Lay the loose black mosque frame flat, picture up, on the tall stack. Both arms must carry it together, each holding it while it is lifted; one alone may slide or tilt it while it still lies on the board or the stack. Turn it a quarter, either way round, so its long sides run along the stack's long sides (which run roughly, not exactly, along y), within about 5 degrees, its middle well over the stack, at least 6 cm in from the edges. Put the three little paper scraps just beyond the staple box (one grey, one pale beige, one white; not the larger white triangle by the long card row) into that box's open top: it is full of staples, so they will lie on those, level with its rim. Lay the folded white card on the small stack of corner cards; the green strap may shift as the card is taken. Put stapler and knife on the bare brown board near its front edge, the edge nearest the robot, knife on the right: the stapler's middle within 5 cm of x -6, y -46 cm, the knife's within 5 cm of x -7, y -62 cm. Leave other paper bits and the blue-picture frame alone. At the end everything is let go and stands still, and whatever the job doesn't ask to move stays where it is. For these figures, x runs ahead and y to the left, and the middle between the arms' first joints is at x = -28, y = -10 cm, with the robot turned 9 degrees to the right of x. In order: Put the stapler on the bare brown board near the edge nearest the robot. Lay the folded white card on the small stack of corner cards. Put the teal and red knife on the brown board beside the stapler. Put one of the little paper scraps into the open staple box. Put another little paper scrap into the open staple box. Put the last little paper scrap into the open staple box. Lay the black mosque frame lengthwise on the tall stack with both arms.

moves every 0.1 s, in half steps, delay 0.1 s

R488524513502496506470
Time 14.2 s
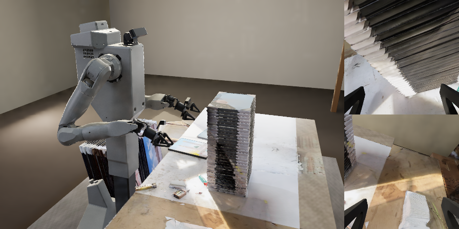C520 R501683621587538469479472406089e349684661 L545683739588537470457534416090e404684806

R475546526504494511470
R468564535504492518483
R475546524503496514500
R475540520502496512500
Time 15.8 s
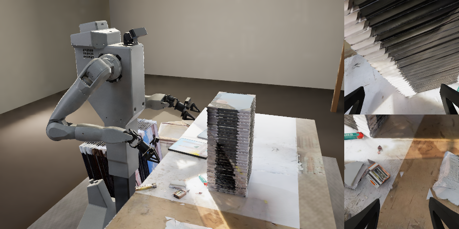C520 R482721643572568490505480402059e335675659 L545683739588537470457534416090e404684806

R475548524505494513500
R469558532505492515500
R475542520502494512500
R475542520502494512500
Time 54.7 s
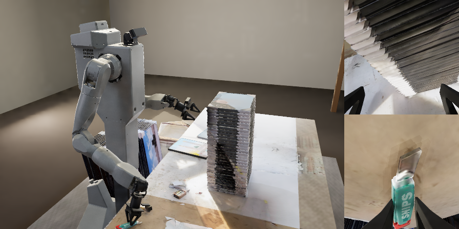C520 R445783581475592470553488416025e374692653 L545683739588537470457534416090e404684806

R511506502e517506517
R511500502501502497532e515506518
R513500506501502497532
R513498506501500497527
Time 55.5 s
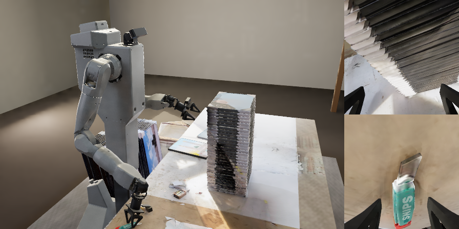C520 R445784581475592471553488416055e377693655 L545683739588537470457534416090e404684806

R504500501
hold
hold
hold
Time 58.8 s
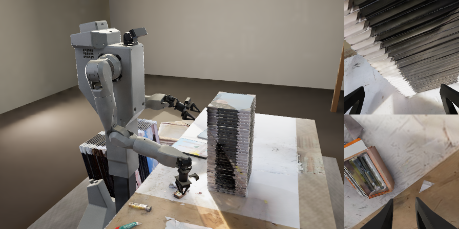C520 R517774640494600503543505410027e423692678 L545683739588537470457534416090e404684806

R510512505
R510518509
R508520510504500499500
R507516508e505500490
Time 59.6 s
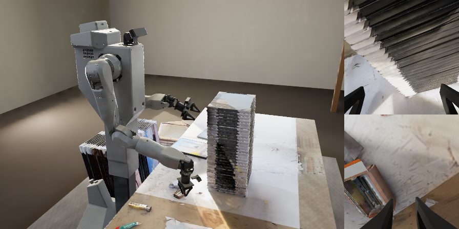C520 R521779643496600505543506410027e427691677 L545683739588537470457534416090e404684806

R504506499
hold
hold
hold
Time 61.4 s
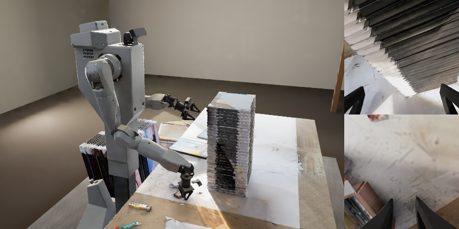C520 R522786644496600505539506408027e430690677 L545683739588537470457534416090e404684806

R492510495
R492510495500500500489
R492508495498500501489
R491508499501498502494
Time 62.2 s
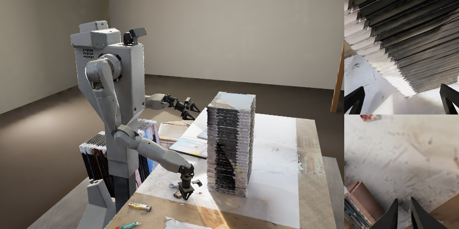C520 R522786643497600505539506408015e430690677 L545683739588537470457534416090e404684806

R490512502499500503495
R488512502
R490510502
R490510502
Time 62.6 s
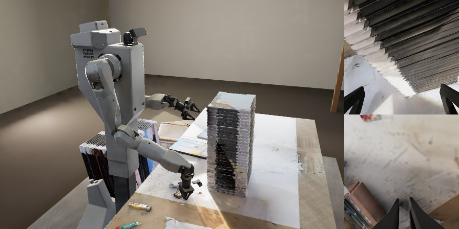C520 R522786643497600505539506408012e430690676 L545683739588537470457534416090e404684806

R489512504
R489512504
R490510502
R490508502
R490506502
R500500500500500500500
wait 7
R498480501500498500500
R498460501500494500500
R499452498500480500500
R501456491497470499500
R493466492497464499500
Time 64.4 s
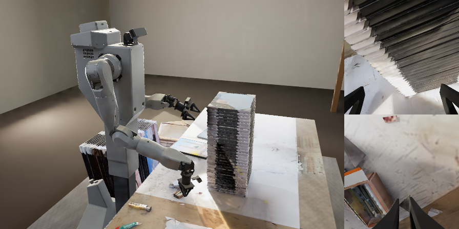C520 R522780645496600506547507412012e427691675 L545683739588537470457534416090e404684806

R482476498497464499500
R472490510498464501500e455512465
R466500519498466501500e451512464
R475502507500480500500
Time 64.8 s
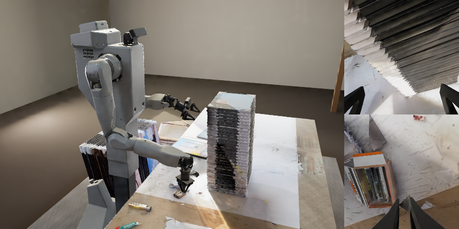C520 R519776647495600503569505427012e420693670 L545683739588537470457534416090e404684806

R479504501500482500500
R484502508500478500500
R485498512500478500500
R490498508500486500500e482502479
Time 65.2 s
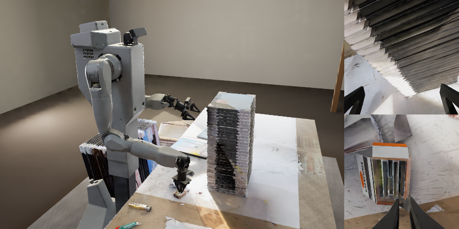C520 R515777649495600503578506438012e415694666 L545683739588537470457534416090e404684806

R489506504500492500500e486502479
R492508496498494501500
R494510496
R498512501499494498500
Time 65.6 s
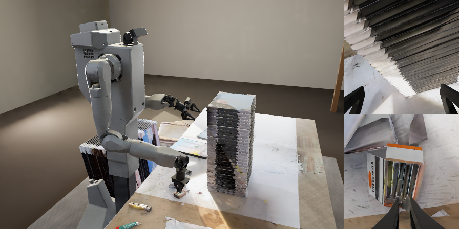C520 R513778651494600503582507443012e413695664 L545683739588537470457534416090e404684806

R498510505499494498500
R497504503500496500507
R498502501500498500507
R502498499500498500505
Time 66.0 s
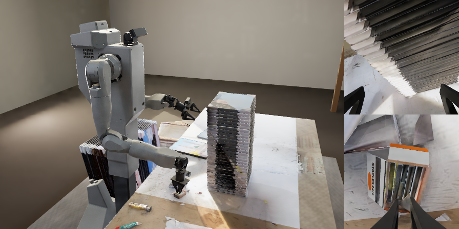C520 R512780651494600502583506445016e413695664 L545683739588537470457534416090e404684806

hold
R502496499
hold
hold
hold
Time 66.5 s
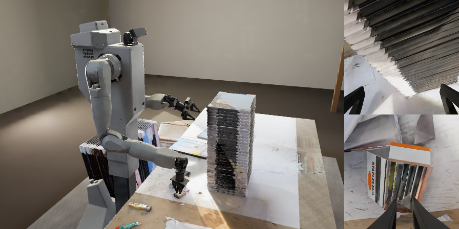C520 R512780651494600502584506446018e413695664 L545683739588537470457534416090e404684806

hold
hold
R512478510499498498516
R522458520499494498516
R539468537499490498509
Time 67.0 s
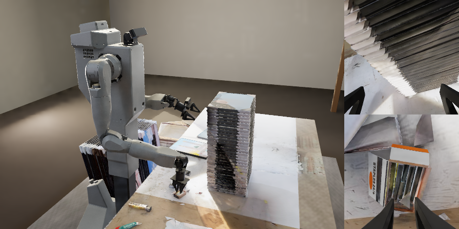C520 R513778652494600502585506447029e413695664 L545683739588537470457534416090e404684806

R548490540499488496500
R547500543499490496500
R540500541499490498500e534494500
R523500523e522496490
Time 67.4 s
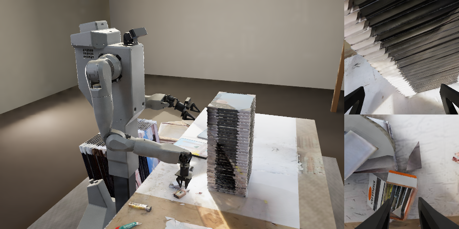C520 R520776660495600500589504454033e418694665 L545683739588537470457534416090e404684806

R518506508499498498500
R516512496497500499500
R509516507500498500500
R511510513
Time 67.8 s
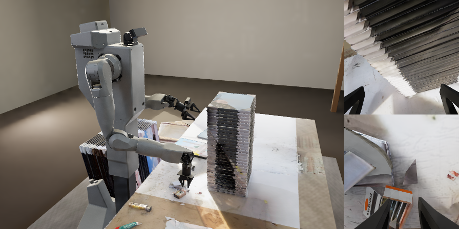C520 R523778662496600500590504456033e421693665 L545683739588537470457534416090e404684806

R514506516499496498500
R514504516e514496491
R514506514e515496488
R511506507500498500500
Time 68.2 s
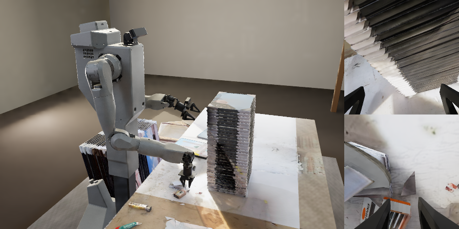C520 R525779666497600500591503459033e424693665 L545683739588537470457534416090e404684806

R508506493
R506500498
R502500499
hold
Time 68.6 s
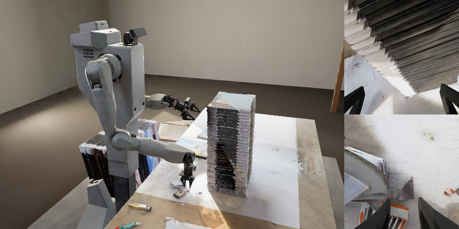C520 R526780666496600500591503460033e425692664 L545683739588537470457534416090e404684806

hold
R502510499502494499472
R501520497502486499472
R502526495503482501485
R502526495501482502505
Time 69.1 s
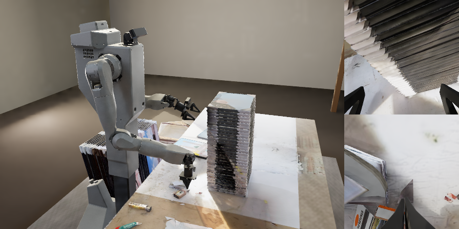C520 R527783666497600500594503466001e426692664 L545683739588537470457534416090e404684806

R502518493501490502506
R502512495500498500505
R501510497
R500510500e506498487
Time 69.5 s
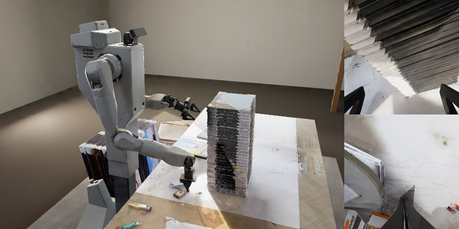C520 R527786665496600501596504471001e428691663 L545683739588537470457534416090e404684806

R497514499e506498487
R496516495
R497514497
R502514499
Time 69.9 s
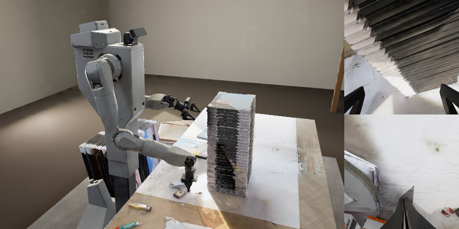C520 R529786666497600502596504472002e430691661 L545683739588537470457534416090e404684806

R505514502
R506514504
R499508503
R494502500
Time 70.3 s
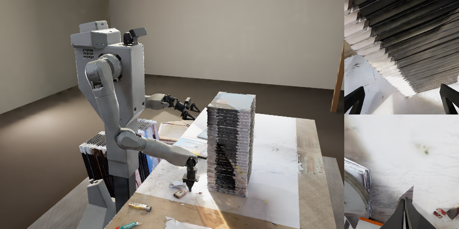C520 R531786666497600501596503472002e433690662 L545683739588537470457534416090e404684806

R488486502e487504481
R489472500e484504474
R498478490498500501533
R507492485495500498533
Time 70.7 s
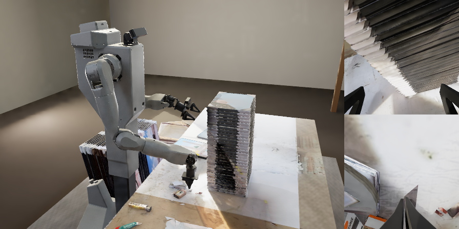C520 R530783668497600501596503472008e431690660 L545683739588537470457534416090e404684806

R502508493496500499521
R499512498
R500512500
R501504502
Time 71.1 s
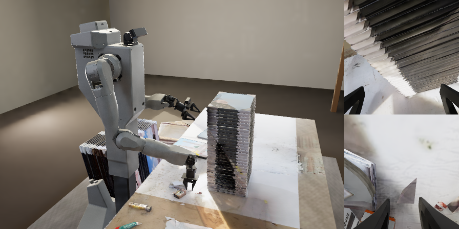C520 R530784666496600499596503472035e431690659 L545683739588537470457534416090e404684806

R504498505
R503498503
hold
hold
hold
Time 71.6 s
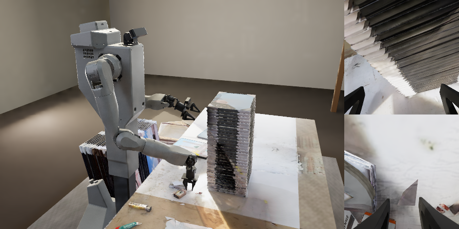C520 R530785666496600499596503472035e431690659 L545683739588537470457534416090e404684806

hold
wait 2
R503504503
R506510506
R505510507
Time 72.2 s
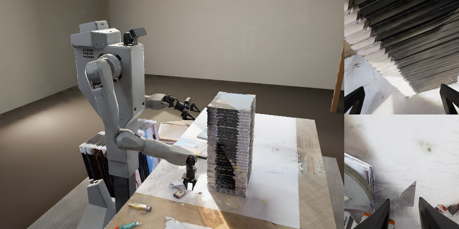C520 R530785666497600499596503472035e432690660 L545683739588537470457534416090e404684806

R502508506
R498508501
R498510501
R497510499
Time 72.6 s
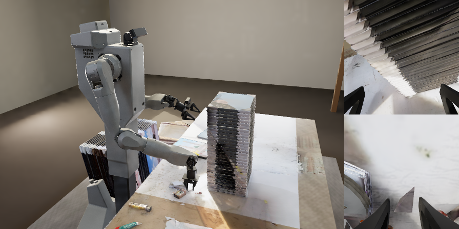C520 R531786667497600499596503472035e433690661 L545683739588537470457534416090e404684806

R498510501
R501506497499500498484
R499506498499500498484
R496506499502500499491
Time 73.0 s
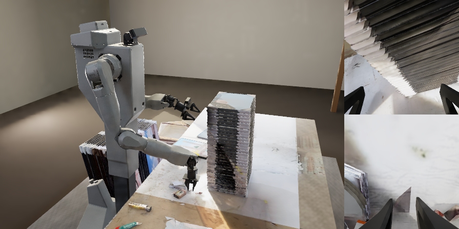C520 R532786667496600499596503471023e434689661 L545683739588537470457534416090e404684806

R497506499
R498506501
R498506501
R498508501500500500494
R497508499499500498494
R499508498499500498495
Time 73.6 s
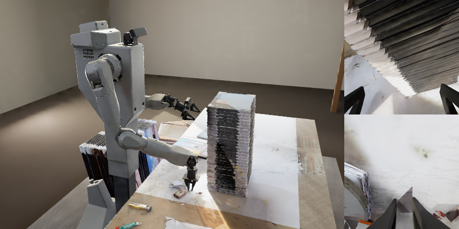C520 R532786667496600499596504471019e434689661 L545683739588537470457534416090e404684806

R499508498499500498505
R499508498
R499508498
R499506498
R500504500
R499502498
R500500500500500500500
R500500500
hold
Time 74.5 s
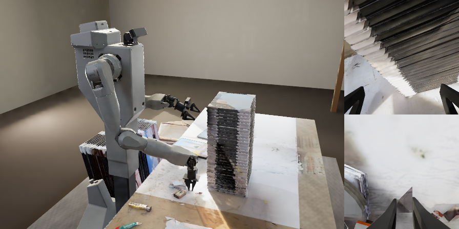C520 R532786667497600499596503471019e434689661 L545683739588537470457534416090e404684806

R496502501
hold
R496502499
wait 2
R500478500500498500500
R499456498500496500500
R499446496499482498500
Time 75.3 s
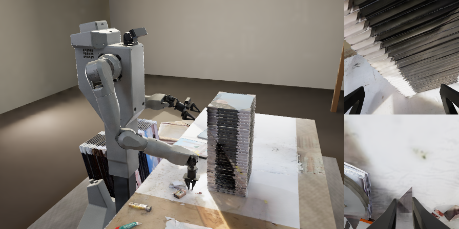C520 R532784668496600500596504472019e434689660 L545683739588537470457534416090e404684806

R495450487499468498500
R476470475497462499500
R464486464497464499500
R448500457498464501500
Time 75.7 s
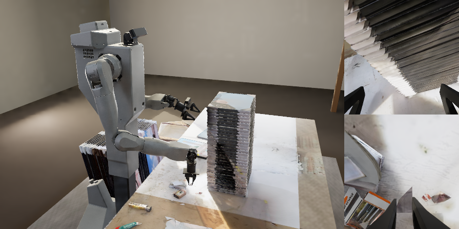C520 R531775667498600499600502493019e428690653 L545683739588537470457534416090e404684806

R445506458499466503500
R462504471498480501500
R472502476498482501500
R475500484500480500500
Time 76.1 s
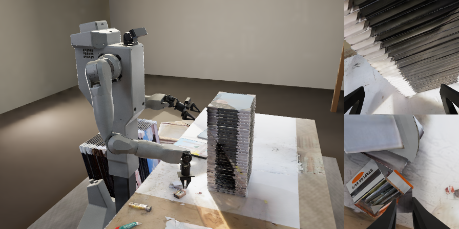C520 R522776659497600497599503513019e421691644 L545683739588537470457534416090e404684806

R477500483500480500500
R477502478500486500500
R484504485498492501500
R489506493500494500500
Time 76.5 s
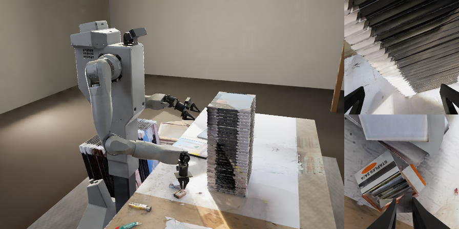C520 R518776656497600497597504524018e417691640 L545683739588537470457534416090e404684806

R493510498500494500500
R495512498500494500500
R492512496500494500500
R494512494500494500500
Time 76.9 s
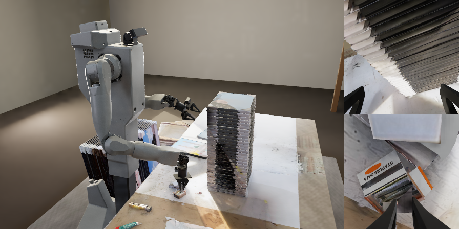C520 R517778656497600497596504527018e417690639 L545683739588537470457534416090e404684806

R495508493
R497504497500498500514
R499500498499498498507
hold
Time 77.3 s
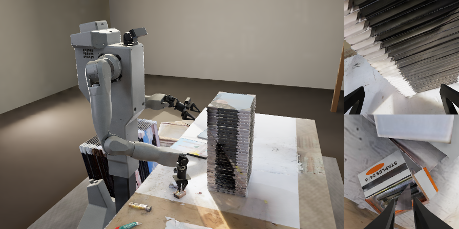C520 R516780656497600497596504529025e416690639 L545683739588537470457534416090e404684806

hold
hold
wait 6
R502480493500494500509
R502460487501488502509
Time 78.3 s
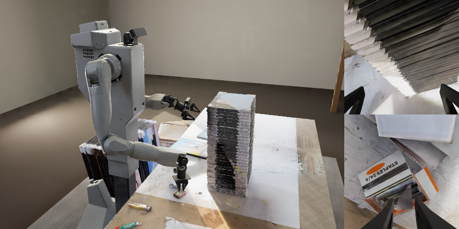C520 R516779656498600497595503531027e416690638 L545683739588537470457534416090e404684806

R505470466499476503506
R508490450498466501500
R510498439496462501500
R511498436496462501500
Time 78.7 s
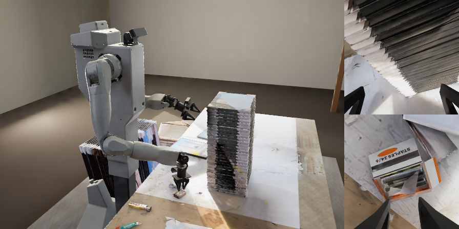C520 R516776651497600497587504549034e416688632 L545683739588537470457534416090e404684806

R512498438496462501500
R512498440496464501500
R512498440496464501500
R512498440496462501500
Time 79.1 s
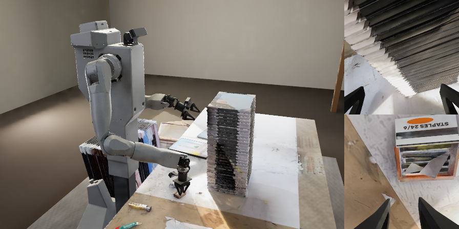C520 R517776641497600495570506571034e419684624 L545683739588537470457534416090e404684806

R511502443496462501500
R511506447496468501500
R509504465496482501500
R506510481498494501500e522482477
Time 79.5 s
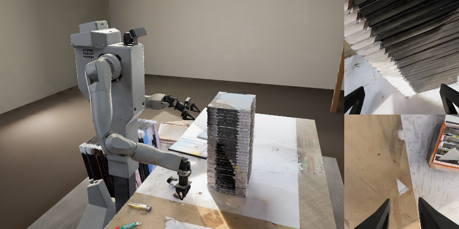C520 R518778632497600493550508586034e421680617 L545683739588537470457534416090e404684806

R505518496e522484484
R507516491
R512508487
R509510495
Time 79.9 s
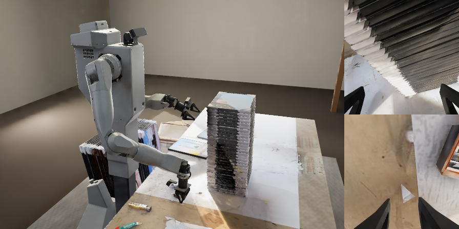C520 R517782631496600492548509587034e424678615 L545683739588537470457534416090e404684806

R506512500
R504514505e518492496
R506512504e519490493
R511502496
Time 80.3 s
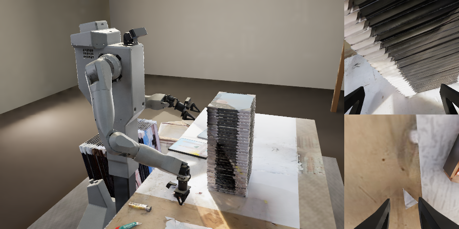C520 R516785631496600492547509588034e425678615 L545683739588537470457534416090e404684806

R515494488
R509494495
R506496498
R505498496
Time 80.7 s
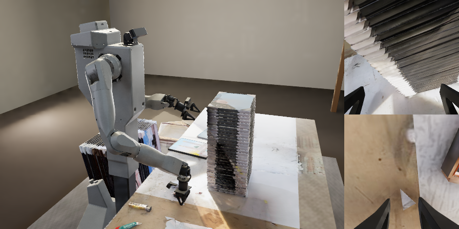C520 R517785631496600492548509587034e427677614 L545683739588537470457534416090e404684806

R503498497
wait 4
R504502501
R508506504500502500500
R506510504
R503510509
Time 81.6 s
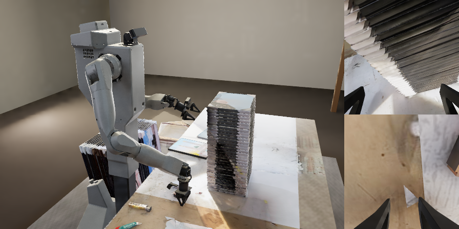C520 R518786629496600491549509587034e427677615 L545683739588537470457534416090e404684806

R502510510
R502508506
R501508504
R499510504
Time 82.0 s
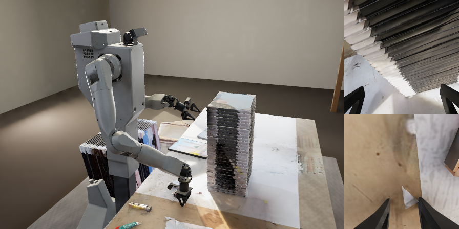C520 R519786630496600492549509587034e428678616 L545683739588537470457534416090e404684806

R499508504499502498485
R499506504499502498485
R498504501498500501492
R496504501
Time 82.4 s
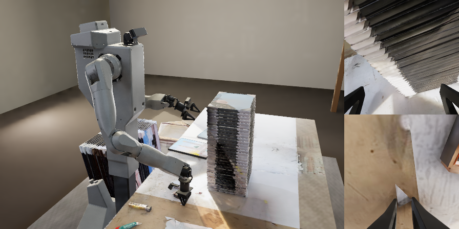C520 R520786630498600493550508586018e429678616 L545683739588537470457534416090e404684806

R496504501
R494504502
R495510504500500500495
R494512502500500500495
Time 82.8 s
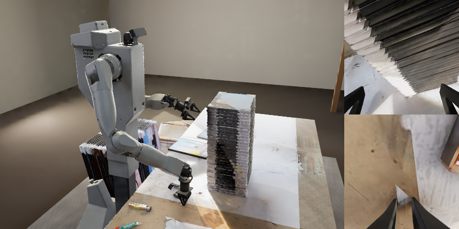C520 R520786630497600493550508586018e429678616 L545683739588537470457534416090e404684806

R496510499
R495508498
R495508498
R495508498
